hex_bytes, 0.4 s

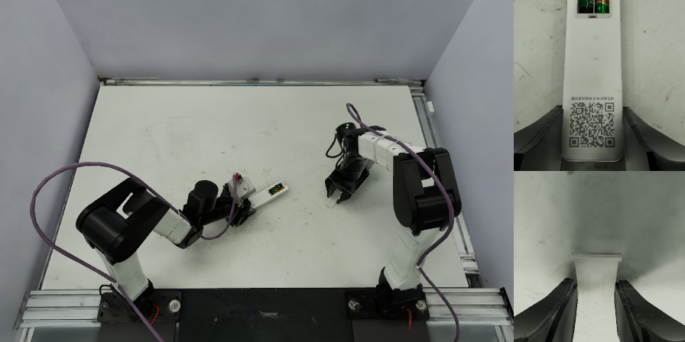R 227 933 465, 0 100 0, 74 0 -67, 22. L -27 927 433, 77 41 49, 54 -1 -84, 36. Camera 945, 0 86 51, 100 1 0

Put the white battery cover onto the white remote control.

7E37CA5388047FF823F36800800800800800800FFF
